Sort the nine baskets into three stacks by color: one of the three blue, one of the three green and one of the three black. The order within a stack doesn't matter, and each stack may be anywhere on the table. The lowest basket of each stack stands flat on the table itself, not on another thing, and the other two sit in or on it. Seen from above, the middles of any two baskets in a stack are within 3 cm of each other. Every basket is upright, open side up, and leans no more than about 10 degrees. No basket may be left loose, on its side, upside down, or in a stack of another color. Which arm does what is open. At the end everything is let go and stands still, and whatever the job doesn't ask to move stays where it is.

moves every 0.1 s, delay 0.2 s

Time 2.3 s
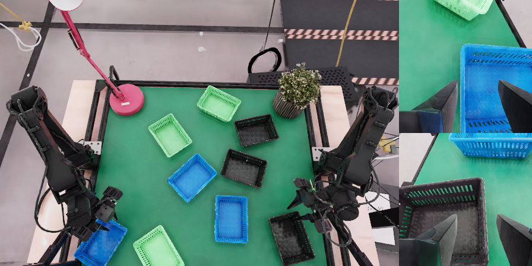C567 R576731272434568468478522595037 L427733264535584458453477415037

R501517500500500500463 L499517502500500500464
R500508500500501500463 L500508501500500500464
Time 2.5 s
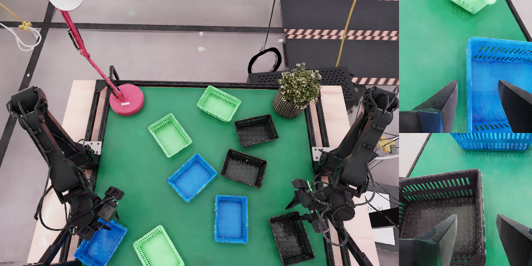C567 R577736272434568468478522595037 L427738264535584458453477415037

R500502500500500500477 L500501499500500500477
hold
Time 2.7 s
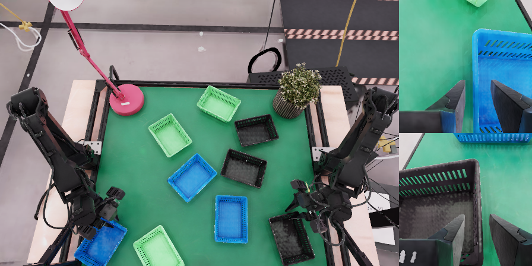C567 R576738272434568469478522595005 L427739265536584458453477414005

R501501501500500500495
R501502501500500500495
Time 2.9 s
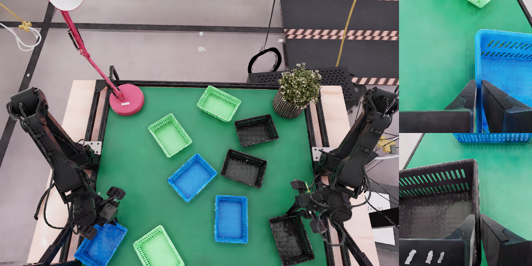C567 R576738272434568469478523595005 L427739265536584458453477415005

hold
hold
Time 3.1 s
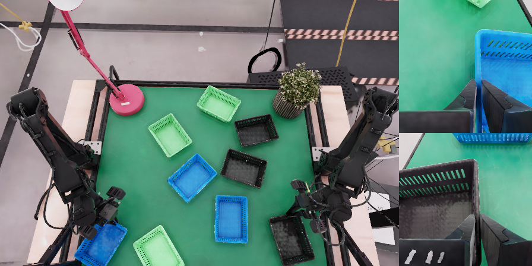C567 R577738272434568468478523595005 L427739265536584458453477415005

hold
R500495501 L499494500
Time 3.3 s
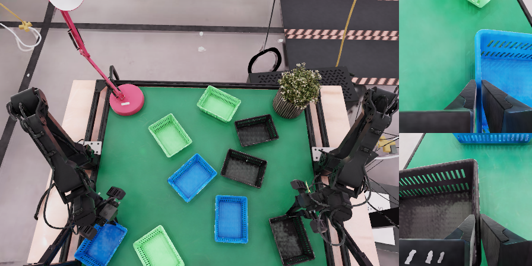C567 R577738272434568468478523595005 L427739265536584458453477415005

R500490501 L500487500
R500471505500503499495 L508468501500499500496
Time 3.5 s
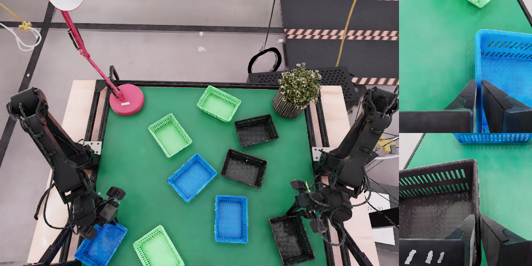C567 R577738272434568468478523595005 L427739265535584458453477415005

R499456510500506500495 L516452504
R498456525500514500495 L534452508499496500496
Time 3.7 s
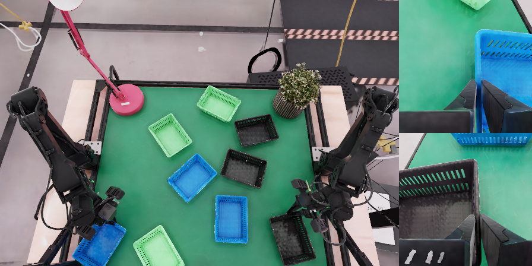C567 R577733272434568469479523595005 L428734265535584459454477414005

R497462536500520500495 L548462511499494500496
R497473545500525500495 L559476514500492499496
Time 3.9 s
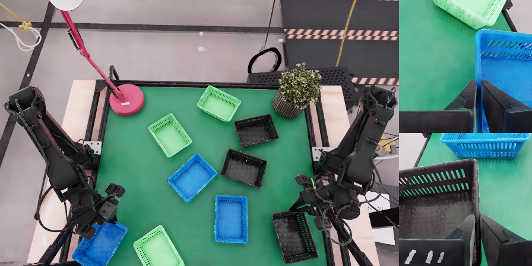C567 R576722279431569478491522597005 L437722267536584459457476413005

R497481549500526501495 L561486515501492500496
R496491552499528501495 L563494516501493500496
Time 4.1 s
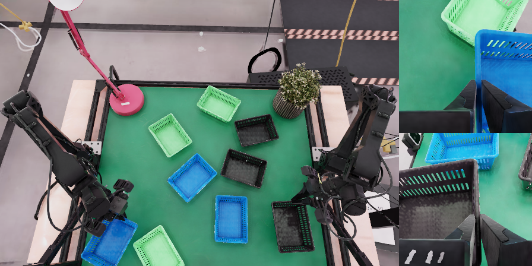C567 R576718285428569487503522598005 L446718268538584461460476411005

R496494552499529500495 L565497516500492500496
R497498552500529500495 L565499516500492500496
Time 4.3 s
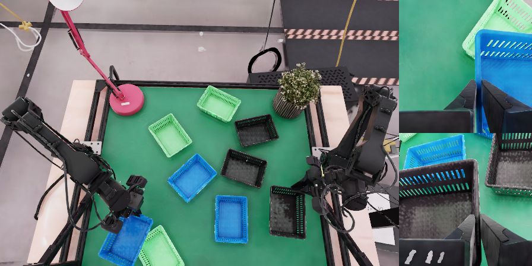C567 R575716296427568501522522595005 L459716272540584464466477409005

R497498552500528501495 L565498515500492500496
R498500552500528501495 L564498515500492499496
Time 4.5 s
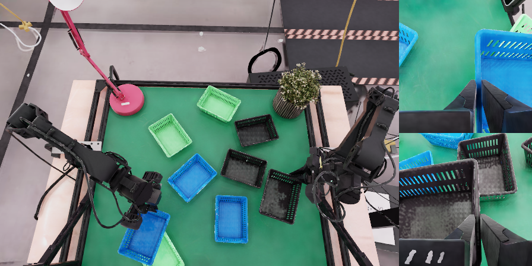C567 R575715306429568516541522588005 L472716275542584466471477407005

R498500553500528500495 L564499515500492500496
R498500552499528500495 L564500516500492500496
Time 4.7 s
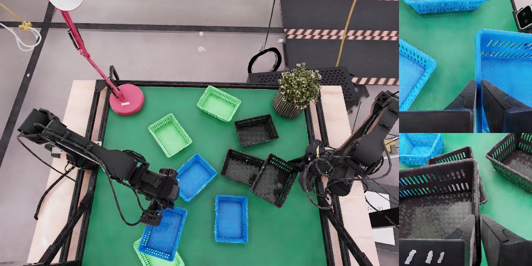C567 R575715317433567530558523578005 L485716277544584468476477406005

R498500552500528500495 L564499516500492500496
R498502551500528500495 L564501516500492500496
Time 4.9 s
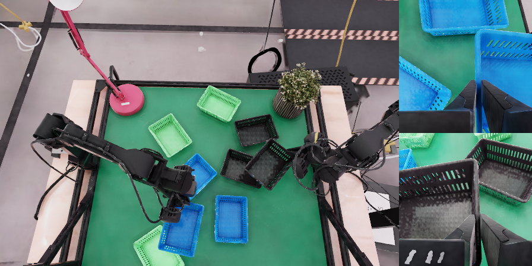C567 R575715328440567542572524565005 L498716280546584471482477404005

R498503551500529501495 L564502516500492500496
R499507545500525501495 L556506514500493500496
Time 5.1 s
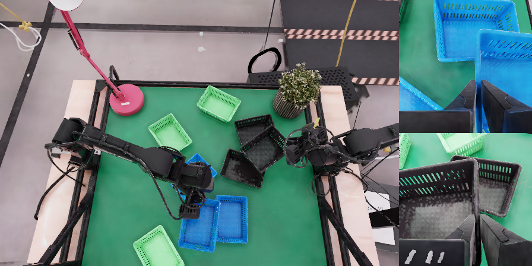C567 R575715338449567554584524549005 L511717283547584473487477404005

R499510538500521500495 L548510512500494500496
R499510521500511500495 L527510508500496500496
